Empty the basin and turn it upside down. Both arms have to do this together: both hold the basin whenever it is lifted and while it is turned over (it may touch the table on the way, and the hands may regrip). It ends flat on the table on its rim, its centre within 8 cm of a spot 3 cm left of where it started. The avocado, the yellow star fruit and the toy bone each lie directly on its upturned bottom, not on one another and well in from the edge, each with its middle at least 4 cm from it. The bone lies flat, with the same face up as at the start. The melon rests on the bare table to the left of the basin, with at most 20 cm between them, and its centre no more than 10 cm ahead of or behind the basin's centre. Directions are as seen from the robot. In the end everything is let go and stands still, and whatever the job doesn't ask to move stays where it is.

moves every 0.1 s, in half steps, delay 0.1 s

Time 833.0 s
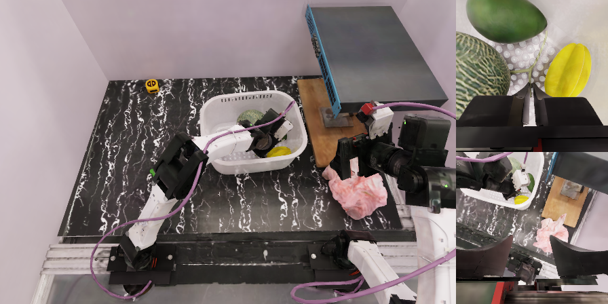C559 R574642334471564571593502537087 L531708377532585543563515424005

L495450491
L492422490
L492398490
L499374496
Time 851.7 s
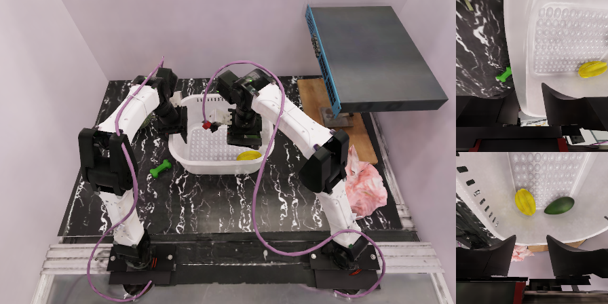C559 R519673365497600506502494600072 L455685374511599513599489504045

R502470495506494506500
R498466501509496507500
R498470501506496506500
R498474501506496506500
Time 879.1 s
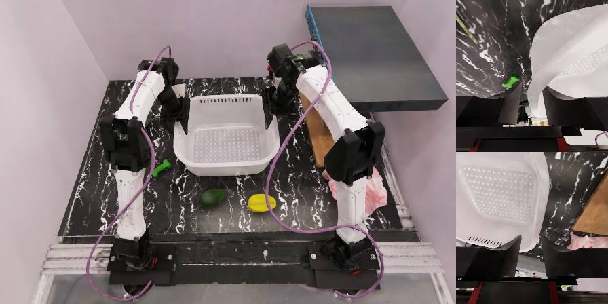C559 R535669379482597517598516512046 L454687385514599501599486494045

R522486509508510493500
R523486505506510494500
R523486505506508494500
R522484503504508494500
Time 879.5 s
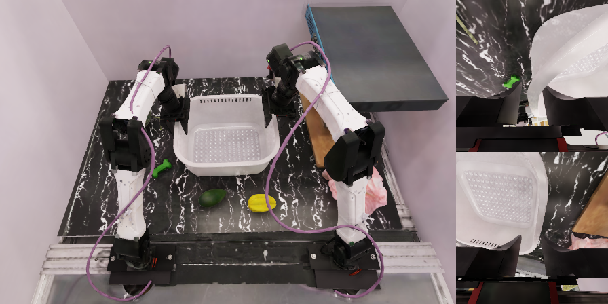C559 R535669380482597518598516510046 L454687385514599501599486494045

R518482502505506496500
R515482501504504499500
R508484497
R503492497
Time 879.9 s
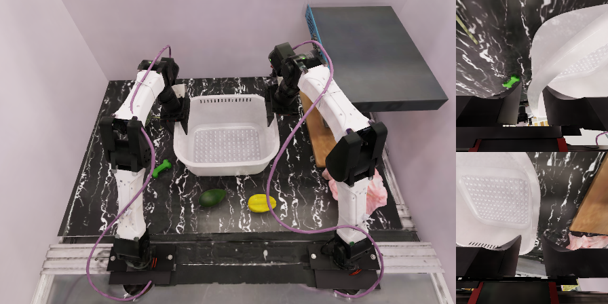C559 R537668381485597521599514507046 L454687385514599501599486494045

R499498496
R497502497
hold
hold
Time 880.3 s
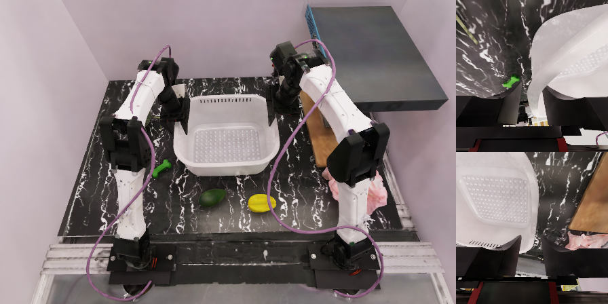C559 R538667380485597521599513507046 L454687385514599501599486494045

R496502501
R496502501
R496502501
R496502501
R496504501
R498506501
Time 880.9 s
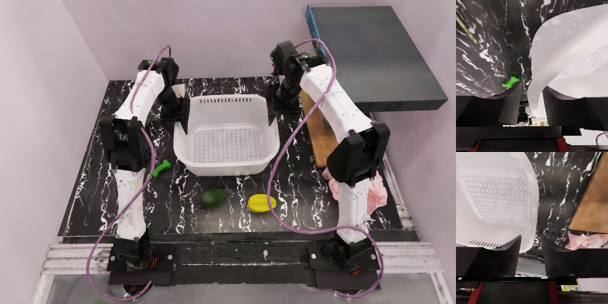C559 R538666380485596522599514507046 L454687385514599501599486494045

R498506501
R498506501
R497520503 L509500495
R494534508495500498500 L518500490498496501500
R492560513490498497500 L522500486496494499500
R488586519487498498500 L525500481496492499500
R485600522484498497500 L521500482496494499500
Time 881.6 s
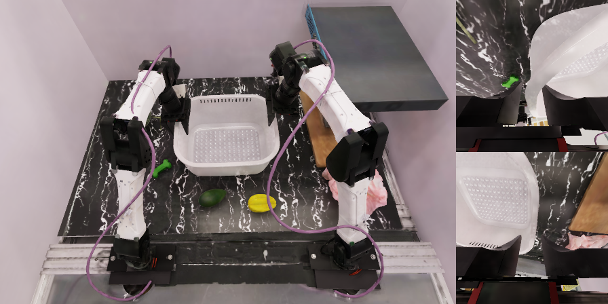C559 R537669381485597521599513507046 L456687384514599500599486495045

R485604522485498499500 L514500485496494501500
R487584517489498500500 L506494494
R489566512492498501500 L502492495
R494542508 L502492495
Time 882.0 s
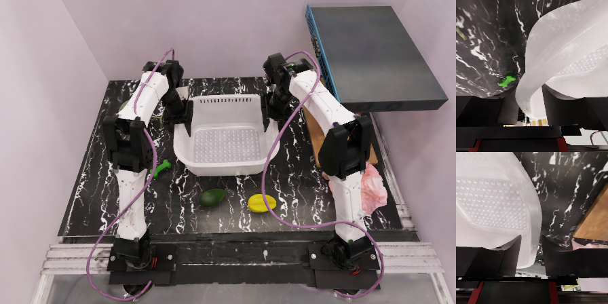C559 R535681384487598514599513507046 L457688383513599498599486497045

R496528506 L502492495
R498524501496498499494 L502492495502498499494
R500522500496498499494 L502492495502500499494
R500520500496498499488 L504492499502500499488
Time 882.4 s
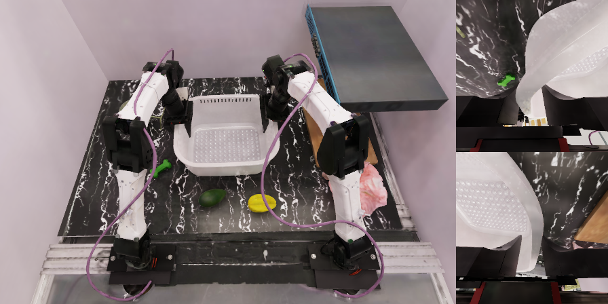C559 R535683385486598513599513507043 L457688382513599498599487498043

R500520500496498499488 L503494503504500499488
R500518500497498499488 L501498504502500499488
R500512500497498499488 L499500504502500499488
R502504499500498500488 L499500504502500499488
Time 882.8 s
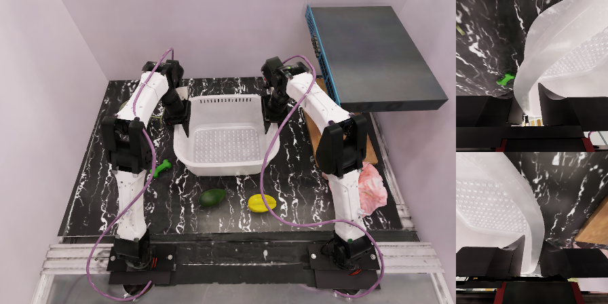C559 R535685385486598512599513507027 L458687382513599498599486498027

R501502497500500500488 L499500504502500499488
R501502497500500500489 L499500503502500499489
R501500497500500500491 L499500503500500500491
R502496499500500500493 L498500501500500500493
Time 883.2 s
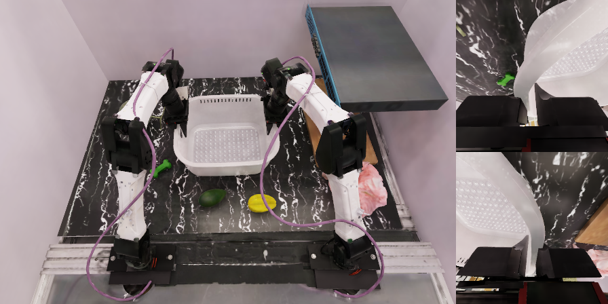C559 R535687385486598511599513508010 L458687382514599499599486498010

R500494500500500500495 L498500501500500500495
R497494499500500500495
R497494499
R497494499
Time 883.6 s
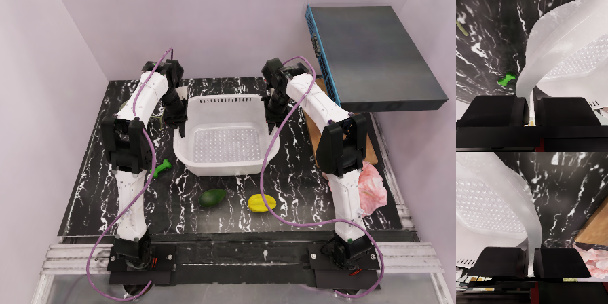C559 R535687385486598511599513507004 L457687382512599499599488499004

R497494499 L504500499499504498504
R498494501500498500504
R500494500
R500496500
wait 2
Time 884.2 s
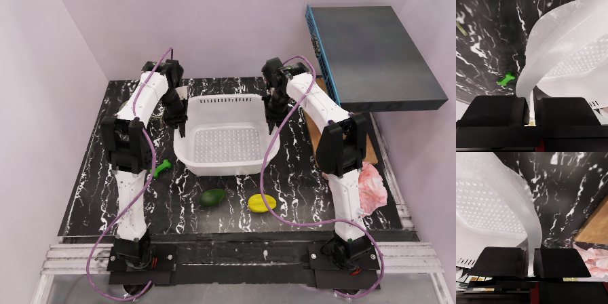C559 R535686385487599511599512507004 L458687382513599499599487499004

R498478501503500501500 L500480500
R499458503 L500460500502502499500
R498448505507500502500 L500448506506502500500
R498450507509500501500 L500452506506502500500
R498456511515500501500 L498456513513504502500
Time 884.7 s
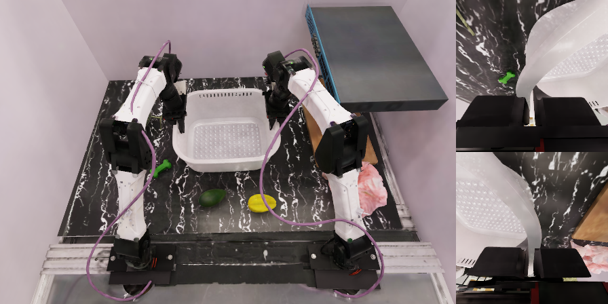C559 R535680386487598515599512507004 L458681384513599503599487499004

R498450520524500502500 L499452522522504501500
R499438534539500501500 L498442537537504502500
R498420547554502502500 L500426553551504501500
R497406563571502502500 L499412568568504501500
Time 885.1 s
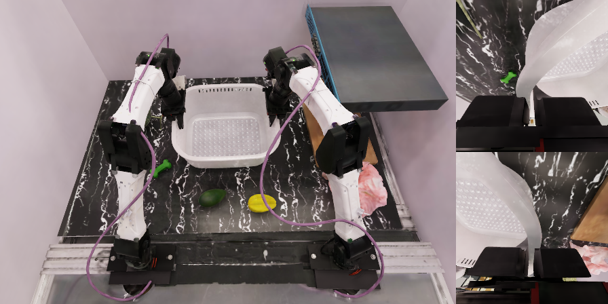C559 R535677388486597521599513508004 L457677386513599509599487498004

R496400572582502503500 L498408579577504502500
R495412582585502501500 L498420590584504502500
R495422593587502501500 L498432601586504503500
R498436601589502500500 L498446609585504501500
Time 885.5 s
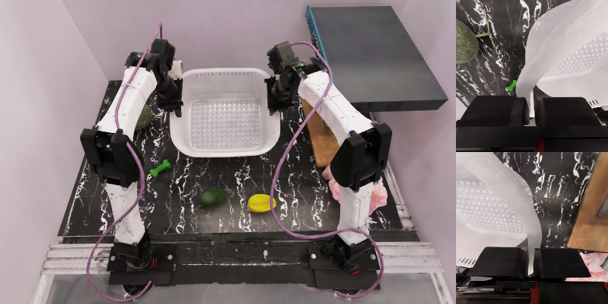C559 R534667394485587548599512511004 L457667392512592537599490493004

R498438603589502500500 L500448614586504503500
R501436604591504499500 L502446618588506503500
R503428603593504499500 L504438618592504501500
R503420599597506499500 L504430613594504503500
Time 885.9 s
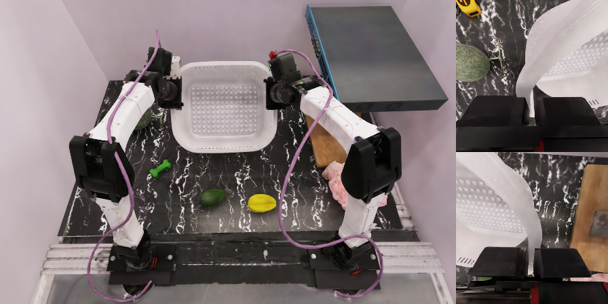C559 R534669402484570570599509514004 L456668401512578561599493490004

R505412592599506499500 L505422609598504501500
R507408585602506500500 L507418604601506502500
R509404580604508499500 L510414598603506502500
R510402571604508501500 L509410592603506502500
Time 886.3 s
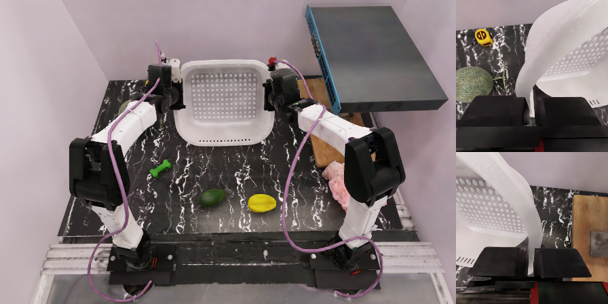C559 R534671411484546588599504516004 L456671410512557582599497487004

R510402564603508502500 L509406584603504502500
R507402557599506503500 L507402574597502504500
R512404545594508503500 L510404564592504501500
R515410531585504495500 L517416553584510504500
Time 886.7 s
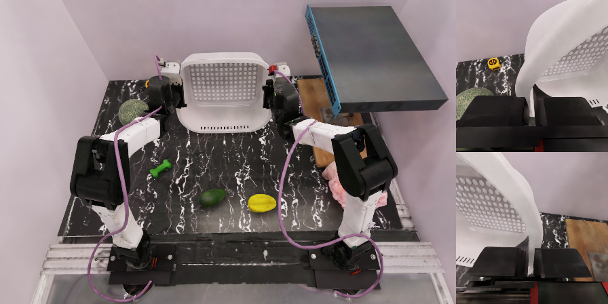C559 R533667420484512598599498516004 L456667419513525596599503486004

R515414518581498488500 L519424542581514507500
R509424507576488475500 L524436532574524518500
R503438501571480460500 L528448524571532532500
R494458496563472446504 L529464515565538545500
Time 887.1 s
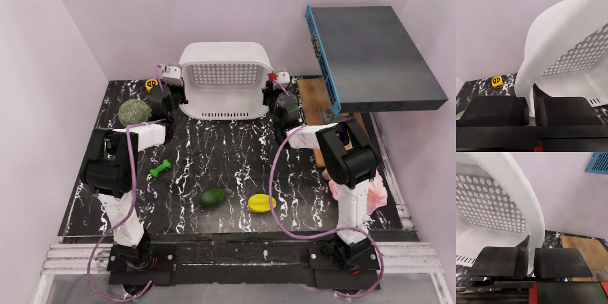C559 R534664425485486598599491514006 L457663425516500599598509485005

R486474490556466431500 L534478507561544557504
R477488476549464423504 L531490491557544565504
R472500463545464418504 L527496475556542567504
R471512455541466419504 L526498465554538568504
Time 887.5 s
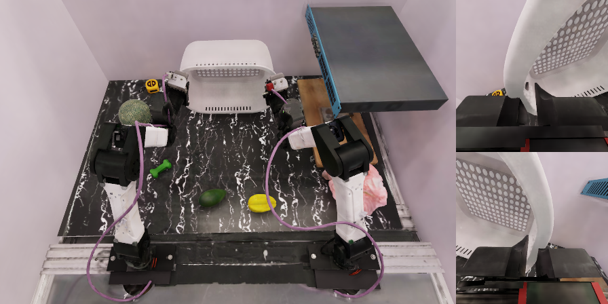C559 R535663426473474593594471519014 L460666427529488595593525474015

R472524451540468420504 L524502460554536568504
R475536454535474420504 L525508462550532569504
R478544455533476418504 L526514461548530570504
R480544456531478419504 L526518461547530572504
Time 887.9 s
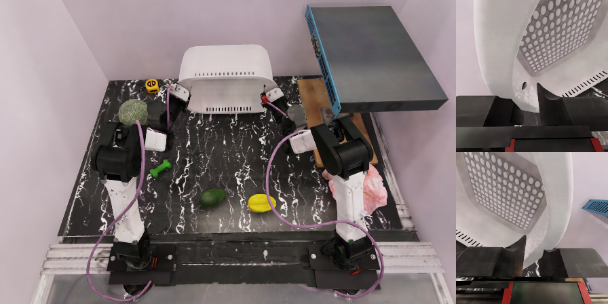C559 R533666423461473588584451522025 L460669424540484590586541469024

R481546458529478420504 L526518461547530572504
R478548455528476422514 L522514460548530570507
R477550453526474425500 L519512459550532569500
R483548451525470432500 L523520451547536566514
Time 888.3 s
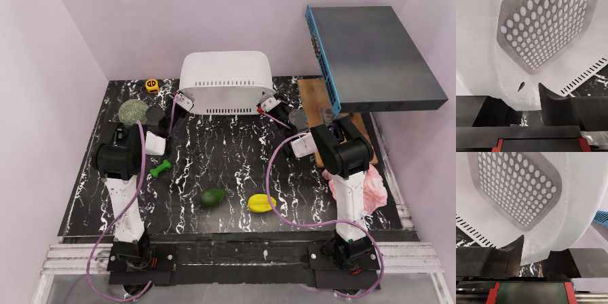C559 R532671419451478584571434523039 L460672421547484587576557468031

R492530454524474449494 L528540448536538559500
R495536449521472450504 L527542446533538552509
R490554442509470454500 L519530451529534539500
R487562439507470453509 L512532449526532537507
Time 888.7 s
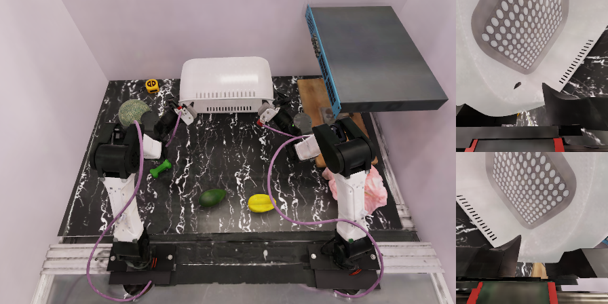C559 R532673415441479578556420521050 L462675416562487578557575467048

R488550443506470457500 L514544444522534537507
R487548441506470457500 L512548445520534538506
R487548439502472463500 L510548450516530533500
R489550438501472461500 L508550451516528533500
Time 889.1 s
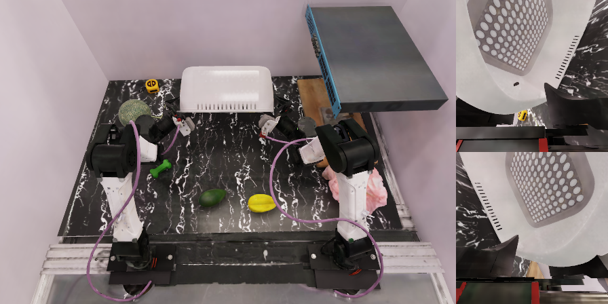C559 R533677410432485572542412521060 L462677411572490569542585469059

R491556438500472460500 L508552451514528533500
R491566438502472457500 L509556448517528536500
R493572439503474454500 L508560446518530538500
R494582436509476452500 L507570442525528540500
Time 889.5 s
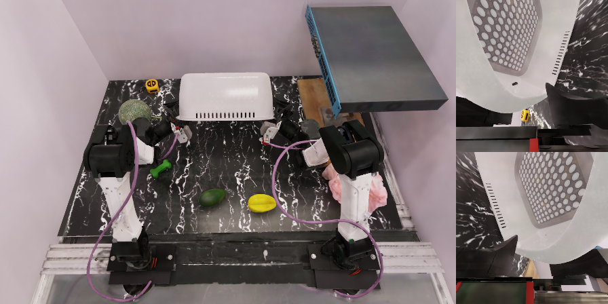C559 R533678406427489567533408521064 L461680407577494563532590470064

R496594434514478450500 L508580440530528542500
R497606433516478450508 L509586442534526543500
R496614436522480448500 L509596442537526544509
R494614441511482454500 L509580454533520539500
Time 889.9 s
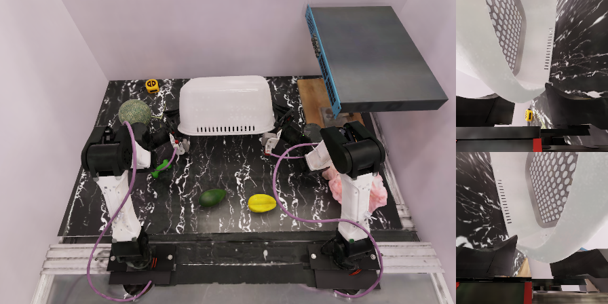C559 R534684401423496564517403514065 L459688401582501557514596478060

R495578451511486464500 L506562464524516532500
R492532460511488473514 L507548472516512528500
R492518467509488478500 L506544475509512526500
R494524466499490479496 L510540475502512525500
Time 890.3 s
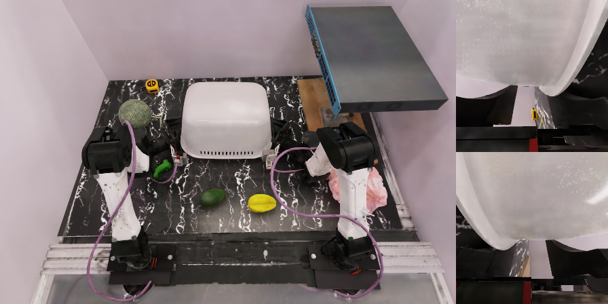C559 R535696397421508561497401510070 L457696398584509554497599489064

R497538467486492479488 L512534474497512522500
R503534467484494485491 L506524476495510515500
R508520469487492492500 L499518479492508507500
R523510470489494498500 L485510482491508499500
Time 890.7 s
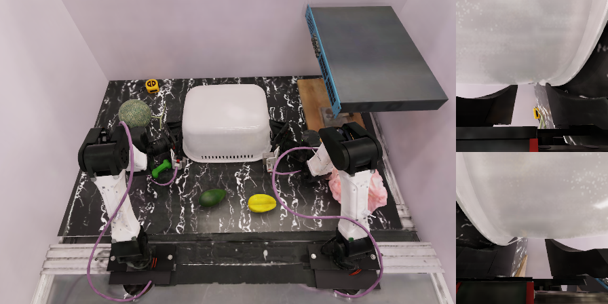C559 R536699396422516560488401510063 L456699397584517552485599491064

R536502470489494500500 L471502485488506496500
R543492472490494501500 L466492487487504494500
R547480477492498503500 L457482494487500494500
R536476483494500502500 L468478499490500495500
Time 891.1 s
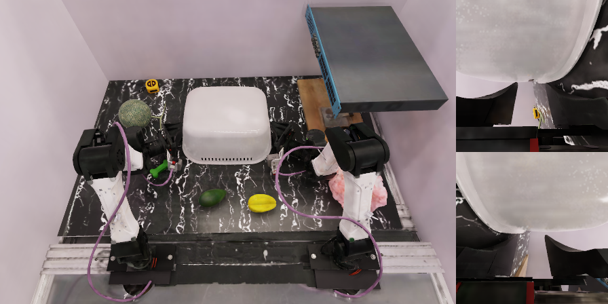C559 R540699394420519557486402512063 L453699395585518549484598490064

R523474481 L477482500492500494500
R513480483 L487496498490500495500
R509490484 L492506496490500495500
R509494484 L493506498490500495500
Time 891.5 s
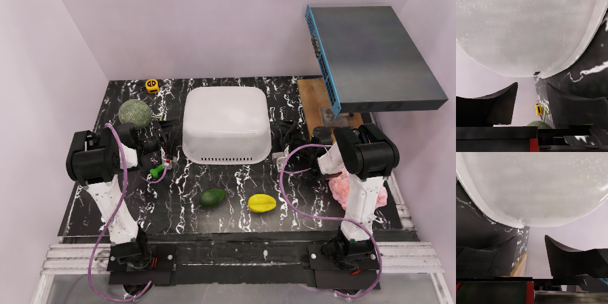C559 R542696394420519557485402512063 L451695395585518549485598490064

R509494484 L494502500492498494500
R510492486 L492500503494498496500
R510492486 L492500503494498496500
R507488491 L492500503494498496500
